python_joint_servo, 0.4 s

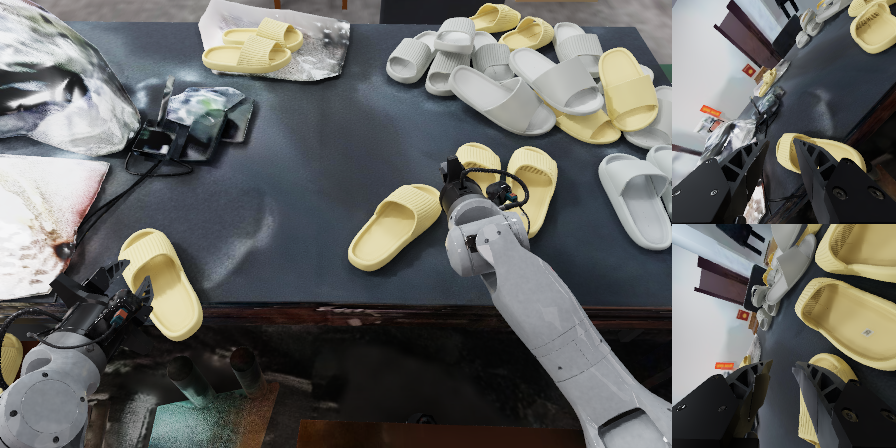R joints -73 -52 76 -97 111 -20 -45, 606 -360 128, 87 -25 -41, -46 -15 -88, 30. L joints 86 -55 -89 -122 23 31 -45, 513 199 191, 86 -31 -41, -52 -50 -69, 30. Camera 107 11 771, 57 -17 -81, -29 -96 0
right.servo_j([-1.270, -0.912, 1.330, -1.685, 1.934, -0.353, -0.788])
right.gripper.move(0.030)
left.servo_j([1.507, -0.965, -1.562, -2.136, 0.405, 0.533, -0.793])
left.gripper.move(0.030)

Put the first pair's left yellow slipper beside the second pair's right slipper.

right.servo_j([-1.264, -0.993, 1.265, -1.798, 1.844, -0.480, -0.952])
